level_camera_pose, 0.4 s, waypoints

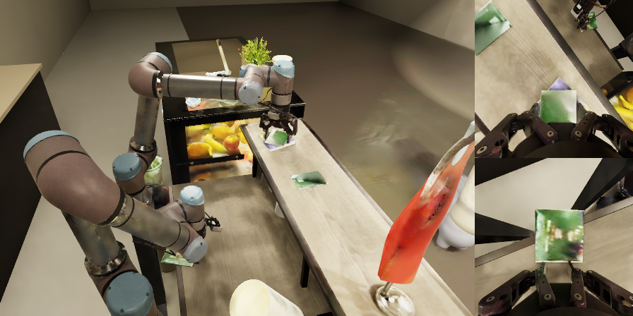R -141 1009 785, 1 100 0, 15 0 99, 50. L 170 699 1123, 1 100 2, -91 0 40, 88. Camera 1019, 0 58 82, 100 -1 0
R465752446501600500515500599050 L542675531501600502409500540088

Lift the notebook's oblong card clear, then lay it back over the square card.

L543675531501600502409500540083
